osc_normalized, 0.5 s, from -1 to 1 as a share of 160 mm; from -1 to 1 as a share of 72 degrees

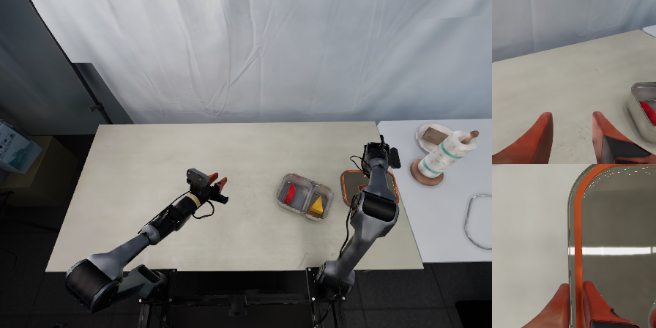R 403 -515 112, 18 -29 -94, -98 -1 -19, 11. L 320 71 220, 76 -54 -36, -54 -83 11, 31. Camera -89 -26 1020, 50 0 -86, -1 -100 -1

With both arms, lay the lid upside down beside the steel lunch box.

[0.015, -0.006, -0.239, -0.001, 0.081, -0.001, 1.00, -0.001, 0.001, -0.003, 0.001, 0.000, 0.004, 0.36]
